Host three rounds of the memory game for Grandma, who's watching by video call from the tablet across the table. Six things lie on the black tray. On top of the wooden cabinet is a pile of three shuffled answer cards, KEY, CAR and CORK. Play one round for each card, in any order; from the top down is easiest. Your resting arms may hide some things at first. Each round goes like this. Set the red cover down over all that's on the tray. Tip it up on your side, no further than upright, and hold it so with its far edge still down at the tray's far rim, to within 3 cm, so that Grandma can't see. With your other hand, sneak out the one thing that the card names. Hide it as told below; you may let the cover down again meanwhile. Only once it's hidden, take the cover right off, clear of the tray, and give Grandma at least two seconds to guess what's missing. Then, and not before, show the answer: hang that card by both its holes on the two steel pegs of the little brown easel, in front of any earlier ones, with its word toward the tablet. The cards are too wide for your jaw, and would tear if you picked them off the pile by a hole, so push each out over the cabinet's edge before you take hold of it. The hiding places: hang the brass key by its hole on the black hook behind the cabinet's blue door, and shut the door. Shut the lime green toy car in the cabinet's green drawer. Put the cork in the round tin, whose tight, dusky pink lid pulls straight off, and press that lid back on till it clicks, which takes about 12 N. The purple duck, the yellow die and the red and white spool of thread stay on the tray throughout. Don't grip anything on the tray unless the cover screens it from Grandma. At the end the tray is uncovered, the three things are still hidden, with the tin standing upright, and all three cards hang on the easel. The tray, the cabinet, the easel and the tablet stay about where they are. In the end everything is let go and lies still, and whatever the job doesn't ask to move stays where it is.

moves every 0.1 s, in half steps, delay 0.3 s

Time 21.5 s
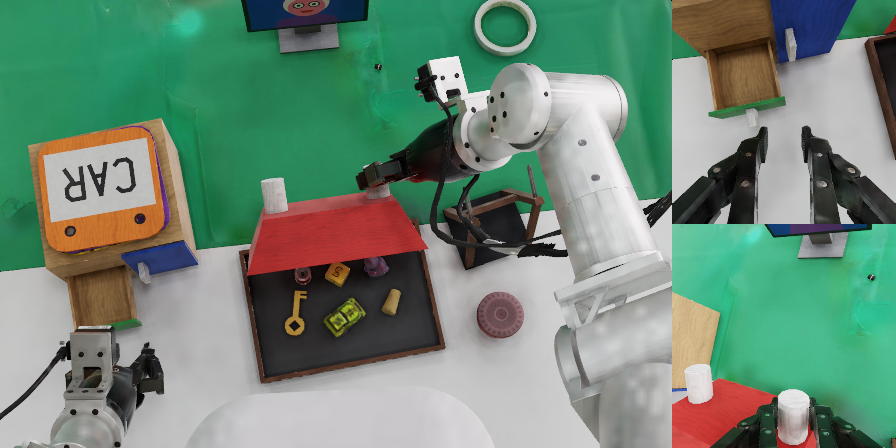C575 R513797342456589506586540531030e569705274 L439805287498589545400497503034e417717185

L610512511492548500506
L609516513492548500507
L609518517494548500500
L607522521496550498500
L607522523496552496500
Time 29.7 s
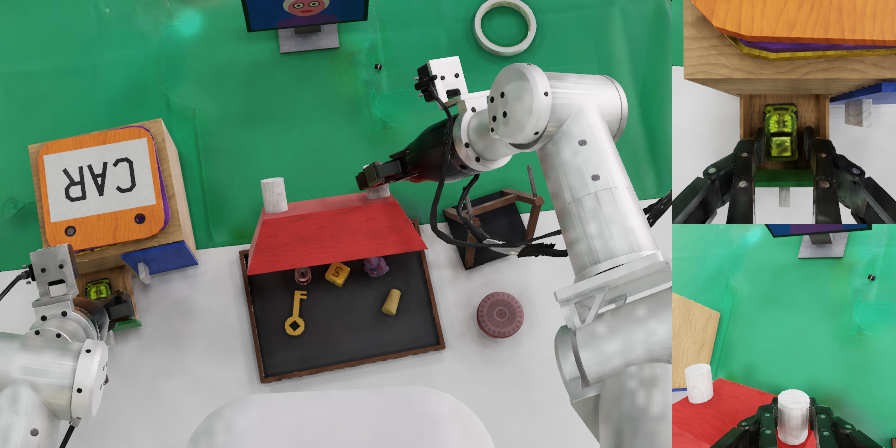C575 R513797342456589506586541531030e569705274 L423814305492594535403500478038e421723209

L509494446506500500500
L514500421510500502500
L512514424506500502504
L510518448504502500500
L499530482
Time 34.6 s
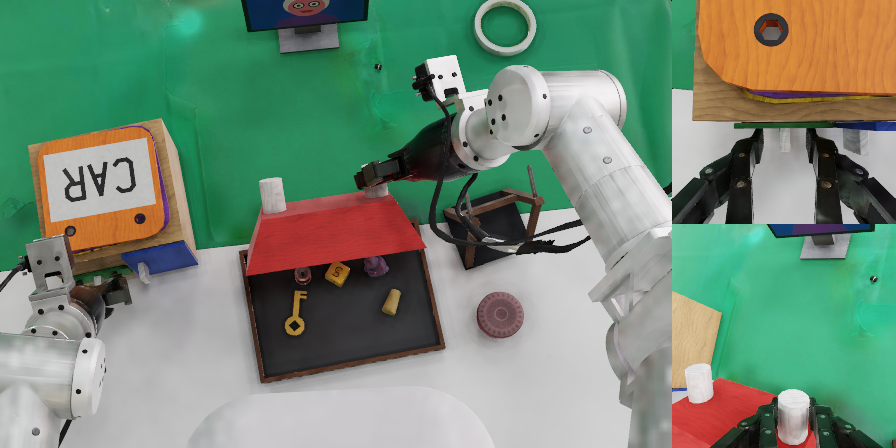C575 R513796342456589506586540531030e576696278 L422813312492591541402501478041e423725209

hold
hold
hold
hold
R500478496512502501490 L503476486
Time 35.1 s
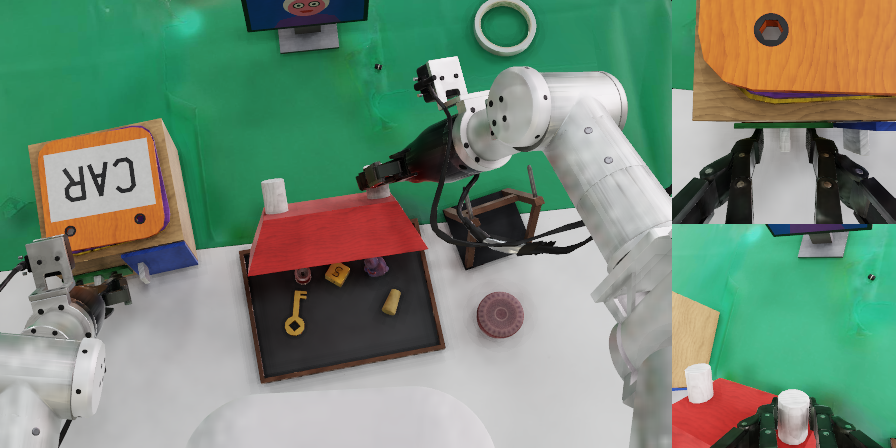C575 R513797342456590506586540531030e578695277 L422813312492591541402501478041e423724209

R498458494526502501490 L507452474
R492466496538496502490 L507428480504502498505
R484482503542496504490 L509418488508504496505
R488494509542500504490e543540434 L502418510508504496508
R487500511542500502490e527550433 L503422526506504496505
R483504515540502506490 L499420560506504498508
R483508519540502506490 L498422582506504498506
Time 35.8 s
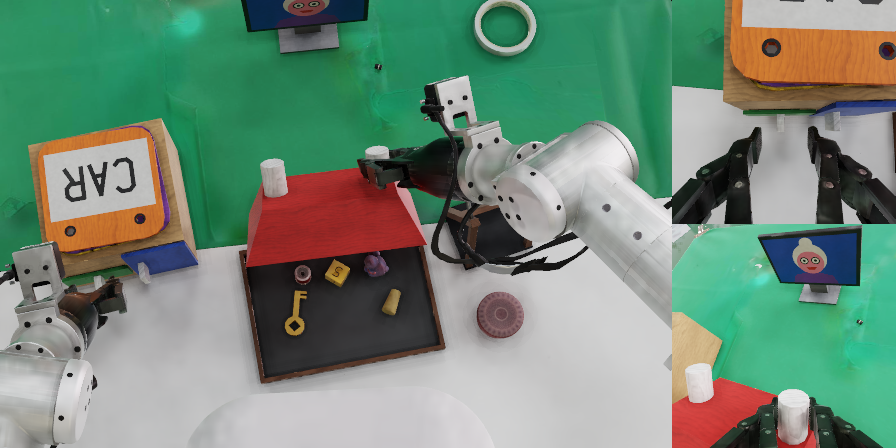C575 R513790346456583534587530539030e594697267 L424799307494590543402504480045e419722206

R489520521540502504490 L495434602504504498509
R485528521540502504490 L493446608502502498506
R493540524540504504490 L497460614498502498509
R497548526540506506490 L498472616496502500506
R503556522532508506490 L496490616494498502506
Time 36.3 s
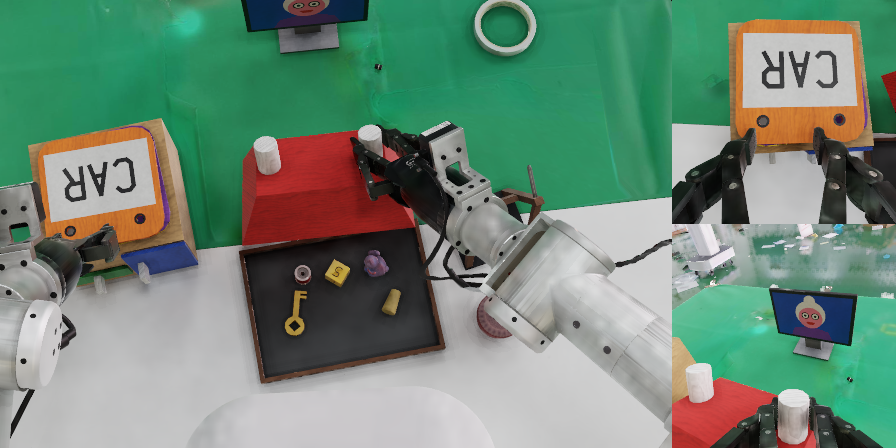C575 R510790354455562564587514548030e593712251 L424783323498589546402506483056e417719221

R507562516524508503490 L495502614494496504500e532442618
R508552510512504501490 L498520592492496504500e535442602
R508548502 L494530574490496508500
R504528504 L498540540492496504500
R496522500 L503536518
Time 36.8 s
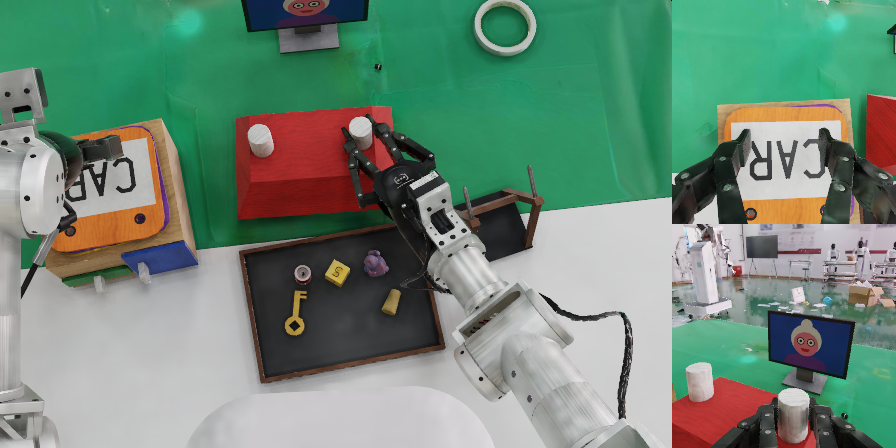C575 R508800360455538581588501548030e571728238 L423780351496591542402504483065e422710249

R500524498 L496526502
R502526496 L500508500
R502520496498500498518
R500512496498500498518 L500496502
R498506496500500500516
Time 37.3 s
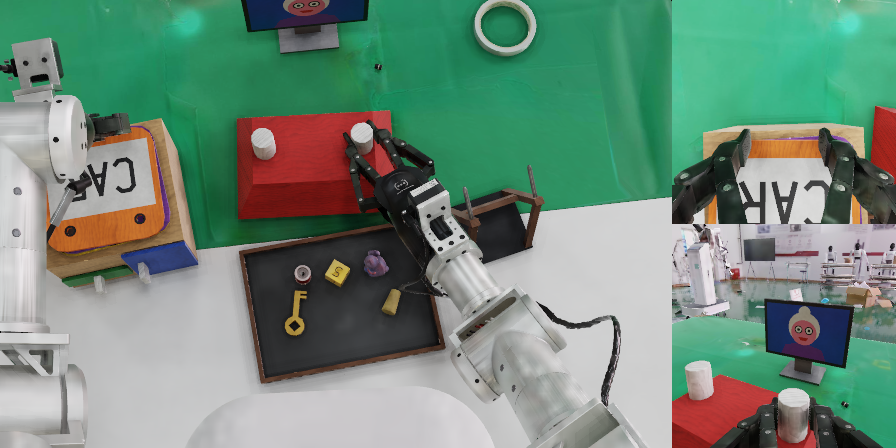C575 R509806361455537581588502548030e564727243 L422789358494592538402501481065e429704259

R498504496500500500506
R500506498
R500504498
R500504498
hold
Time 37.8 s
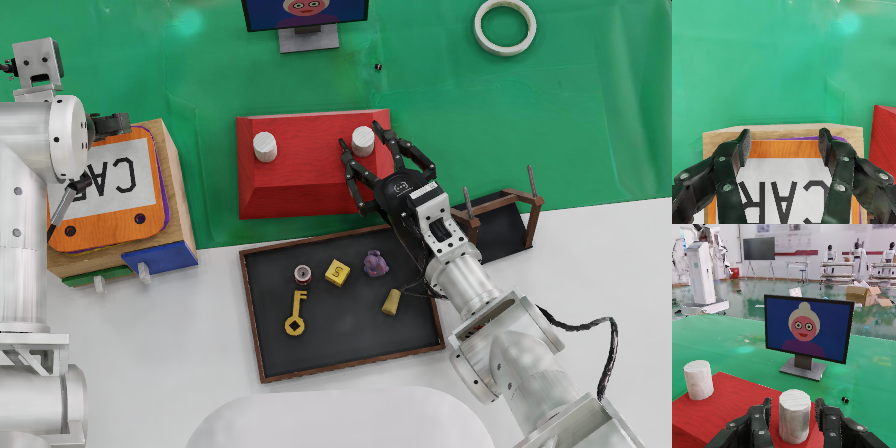C575 R509807361455537581588502548046e562727244 L423788358494592538402501481065e429704259

hold
hold
hold
L498504502
L496508502500500502500
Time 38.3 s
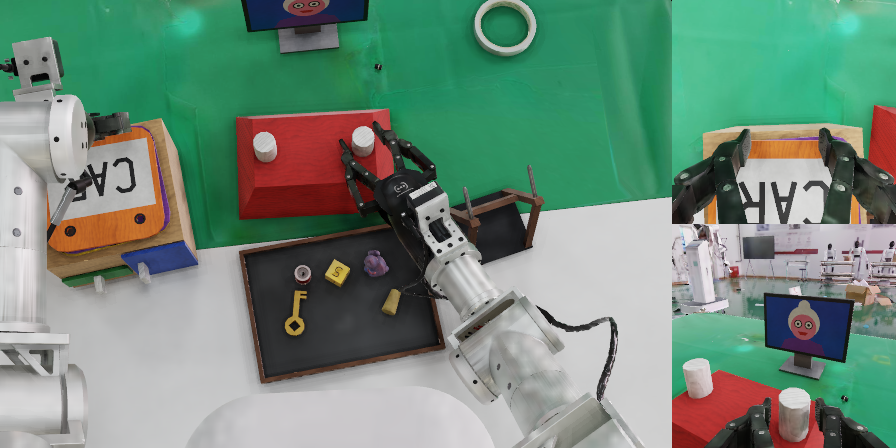C575 R509808361456538581588501547046e562727244 L423788358494592538402501481065e429704259

L498508500
L504506498
L504506498
L504508498
L504510498
L504510496
L504510496
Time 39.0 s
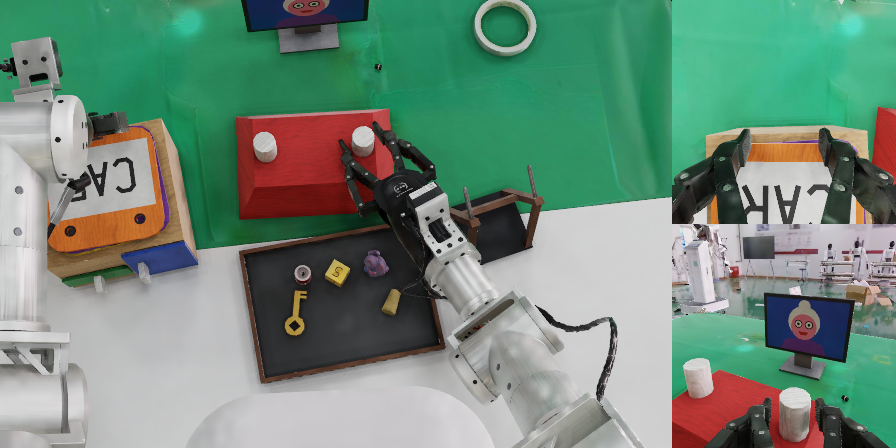C575 R509808361456538581588501547046e562727244 L421789359493592538402500480065e429703259

L504510496
L504510496
L504510496
L500500500
hold
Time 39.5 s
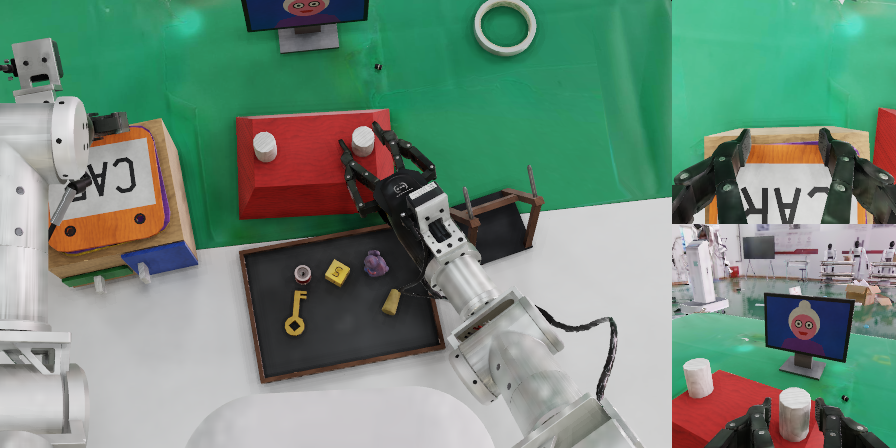C575 R509808361456538581588501547046e562727244 L421790359493592538402500480065e429703259

hold
L504500498
L504500500
L504500500
hold
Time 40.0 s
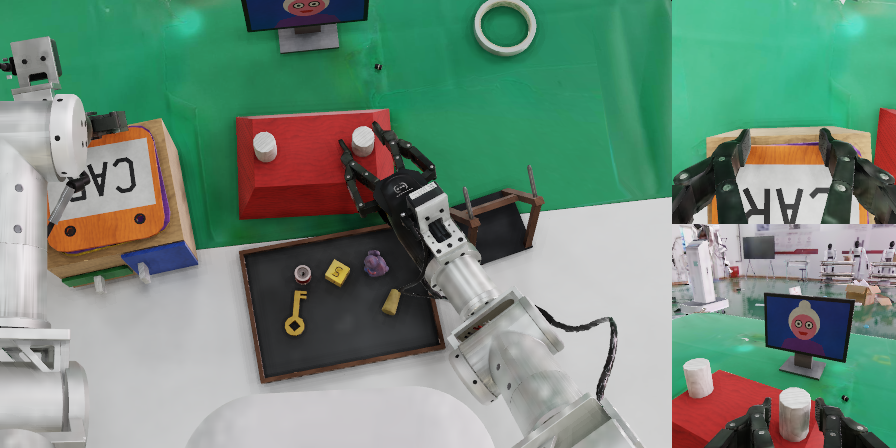C575 R509808361456538581588501547046e562727244 L421789359492592538402500480066e429703260

hold
hold
hold
L502498500
L500492500
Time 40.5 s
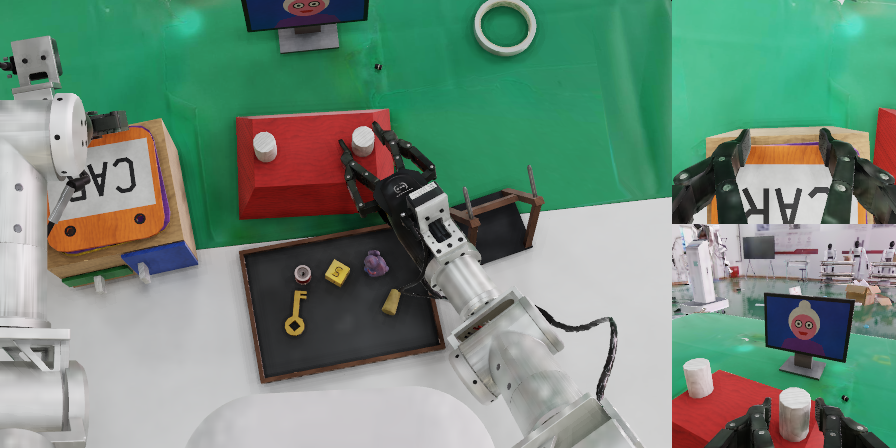C575 R509808361456538581588501547046e562727244 L421789359493592538402500481066e429703260

L502490506
L501492516
L501496518
L499496516
L498500508
L496504504
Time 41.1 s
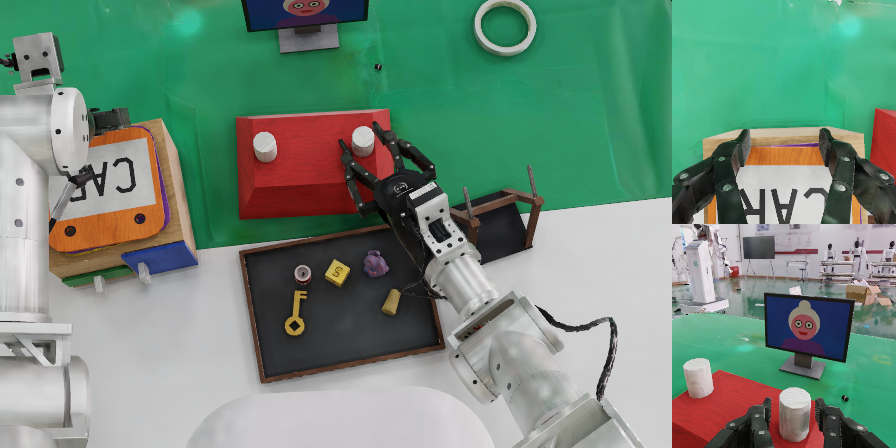C575 R509808361456538581588501547046e562727244 L422789360493592538402501480066e430702261

L496508500
L496510498
L498508492
L499506486
L495502488
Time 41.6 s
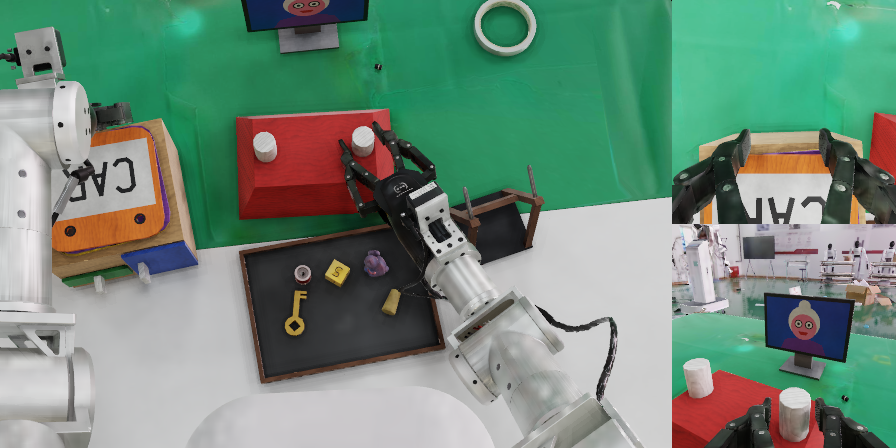C575 R509808361456538581588501547046e562727244 L423789362493592538402501480066e431701262

L491500488500496502500
L491500484500492500500
L491502486
L489502485500496502500
L491500484500494502500
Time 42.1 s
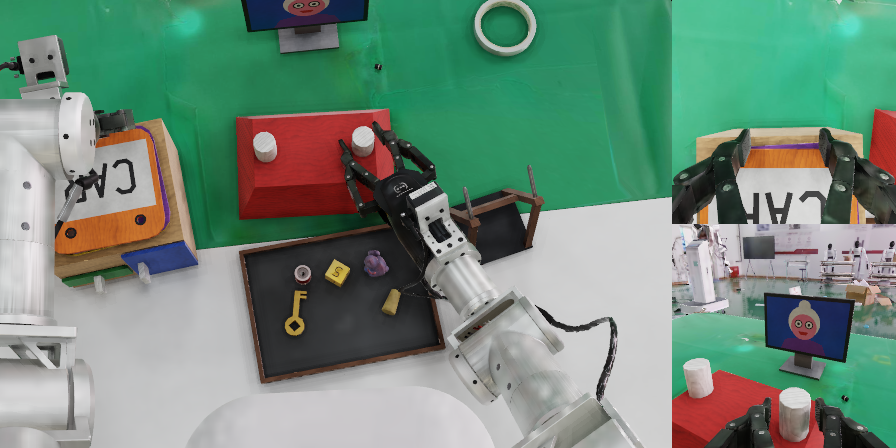C575 R509808361456538581588501547046e562727244 L423790359493592538402501479066e430703260

L493502486
L493502486500494502500
L491502484500492502500
L493502486
L493502486500496500500
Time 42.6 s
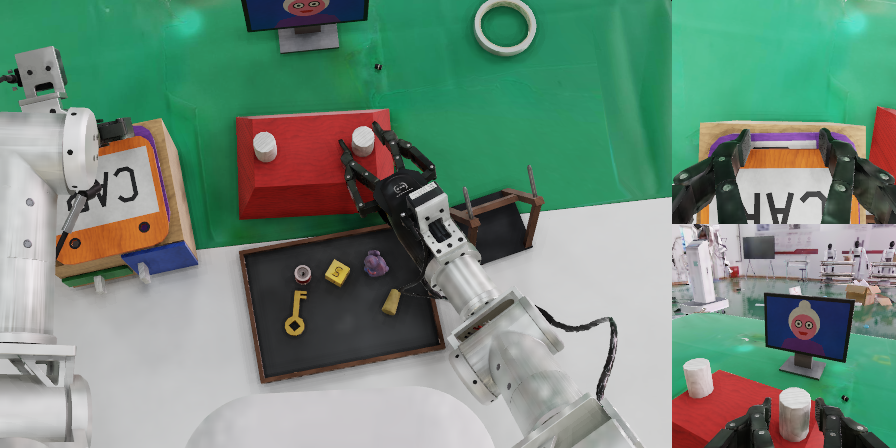C575 R509808361456538581588501547046e562727244 L423790356491592538403501475066e429706257

L491500486500492500500
L493500486500494502500
L493500486500496502500
L493502484498494502500
L491502486
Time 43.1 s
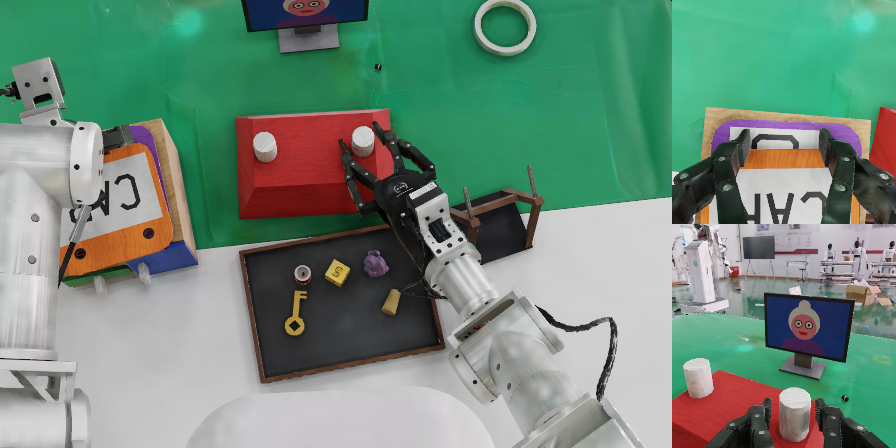C575 R509808361456538581588501547046e562727244 L422790353489592538405502469066e428708255

L497500488500496500500
L497500486500494500500
L493502486
L495502488500494502500
L493502484500492502500
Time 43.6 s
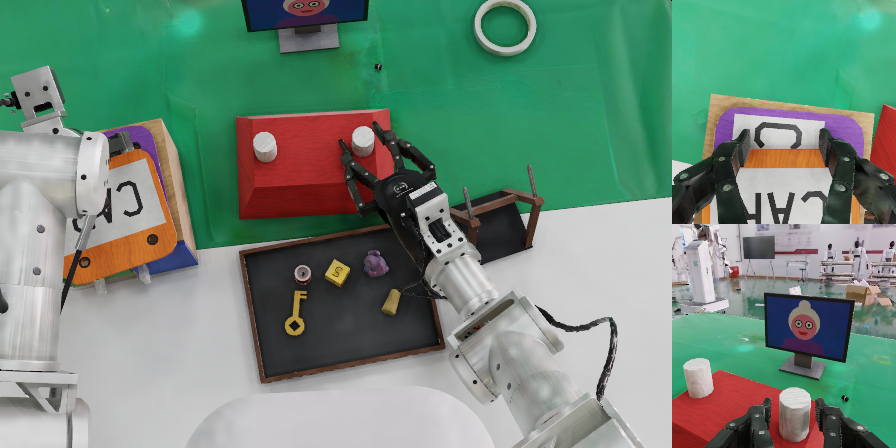C575 R509808361456538581588501547046e562727244 L422790350488592537406501465066e428710253

L497502486
L496500492
L494500498
L492500498
L492500500
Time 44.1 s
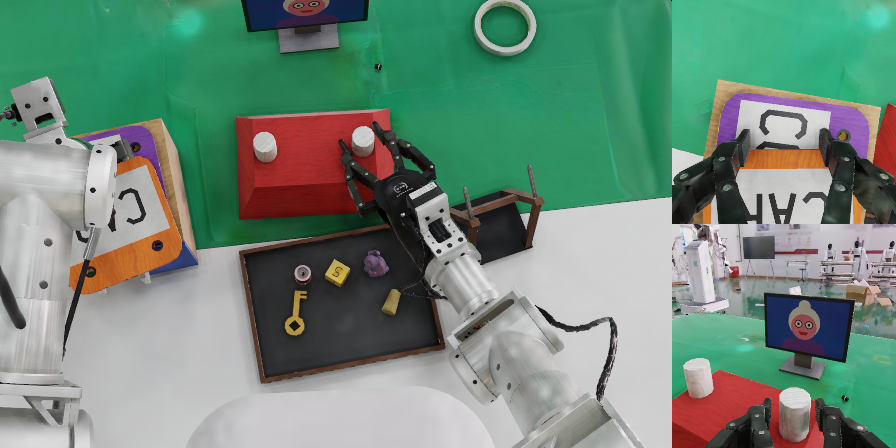C575 R509808361456538581588501547046e562727244 L422790347486592536408501461066e428712251

L492500500
L494500500
hold
hold
hold
hold
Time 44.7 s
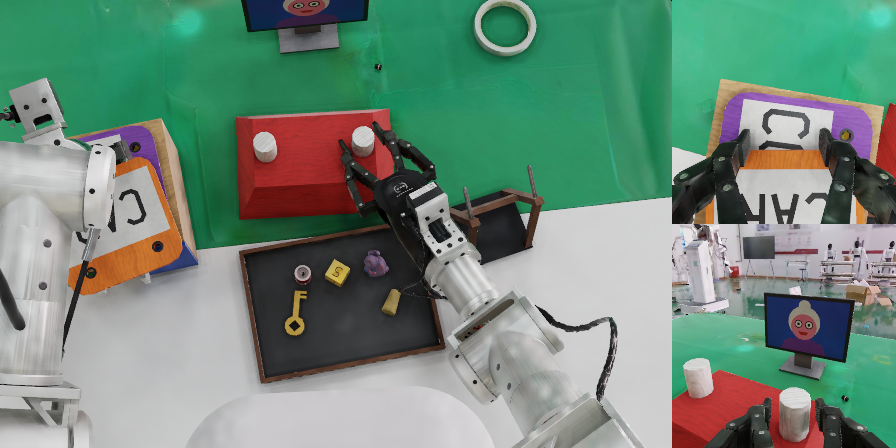C575 R509808361456538581588501547046e563727243 L422790347486592536408501461066e428712250

R509478484 L500480500502502500500
R518454469 L502460500502506500500
R528436449504502496500 L511460488508524502495
R527424439506504494500 L513468477514540505495
R537428430506504496500 L512484451518550509491
R547432428506500496500 L515488441521554511493
R564450425504498498500 L517494431521556515490
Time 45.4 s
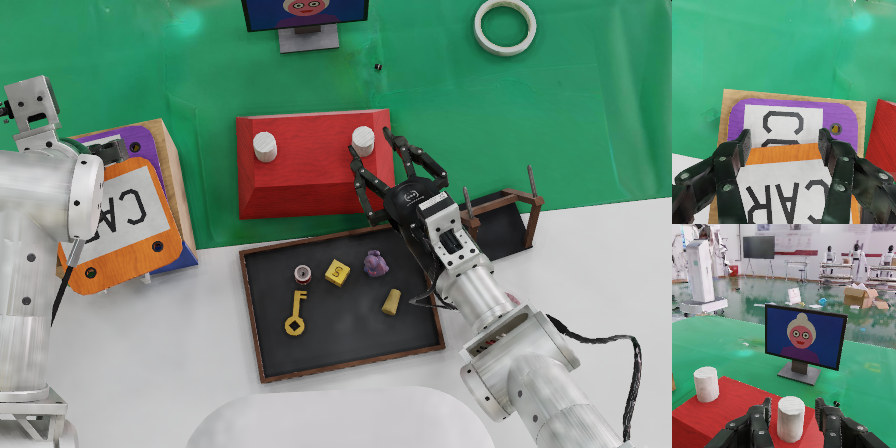C575 R513798354457538582588498547046e573728230 L423783346489590541404501473063e423712245

R570460425504496500500 L516496427523554517493
R580478428502492504500 L518498423525552519490
R583488430500490506500 L516504419523550521493
R589506434500492504500 L520510419523550523491
R589518434498492506500 L516512421525548523494
